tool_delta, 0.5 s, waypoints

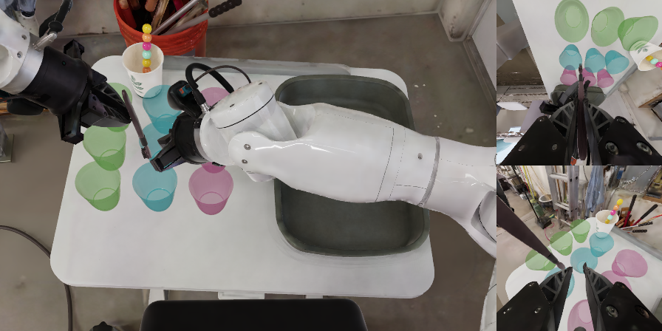R -107 717 462, -51 74 44, 70 7 71, 17. L -152 623 440, 61 78 12, -14 -4 99, 12. Camera 858, 2 87 50, 100 -3 0

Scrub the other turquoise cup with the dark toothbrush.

R464490519501499500501 L504470498500501501488
